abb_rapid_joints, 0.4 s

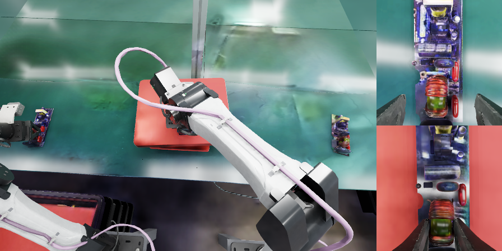R joints 39 112 99 -57 14 31, 375 26 165, 40 3 -92, 9 -100 1, 22. L joints 53 132 105 -46 17 43, 346 605 54, 40 4 -92, 12 -99 1, 64. Camera 91 0 696, 44 2 -90, 5 -100 0
T_ROB_R: MoveAbsJ [39.3,112.1,98.7,-57.0,13.6,31.5], vmax, fine, tool0;
T_ROB_R: g_MoveTo 22.4;
T_ROB_L: MoveAbsJ [53.1,132.4,104.6,-45.8,17.2,43.4], vmax, fine, tool0;
T_ROB_L: g_MoveTo 64.0;

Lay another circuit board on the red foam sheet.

T_ROB_R: MoveAbsJ [39.5,111.9,98.8,-56.9,13.6,31.9], vmax, fine, tool0;
T_ROB_R: g_MoveTo 7.9;
T_ROB_L: MoveAbsJ [53.3,132.8,102.9,-44.4,17.2,43.6], vmax, fine, tool0;
T_ROB_L: g_MoveTo 64.8;
